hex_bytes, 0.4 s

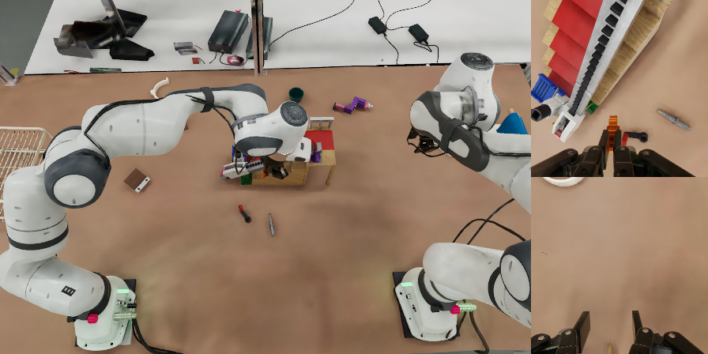R 461 920 570, 0 100 0, 15 -1 -99, 48. L -1 992 515, -17 98 8, 61 16 -78, 9. Camera 1206, -1 90 44, 100 1 0

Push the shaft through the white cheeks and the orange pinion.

8008008008008008007507C37348147937EF466FFD
